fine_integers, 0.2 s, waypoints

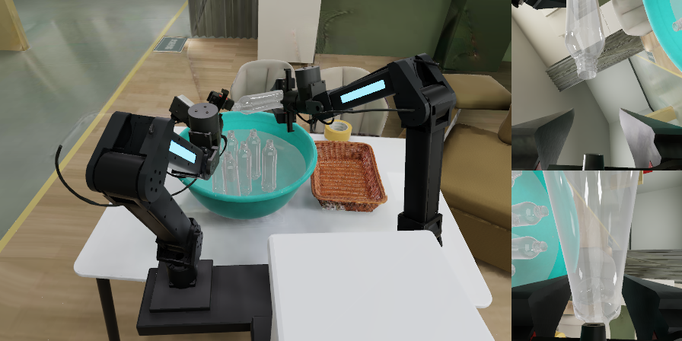R 481 22 363, 82 45 -36, 38 4 92, 49. L 357 184 413, 100 -6 4, 7 46 -89, 55. Camera -466 128 847, 78 -5 -62, -5 -100 1
48056,2235,36283,12835,18370,13778,4918,35747,18351,41336,-7872,13961,-9129,5518

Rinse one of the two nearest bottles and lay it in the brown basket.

48056,2237,36291,8518,19586,11456,785,35341,20896,40637,-6637,15524,-8596,5638
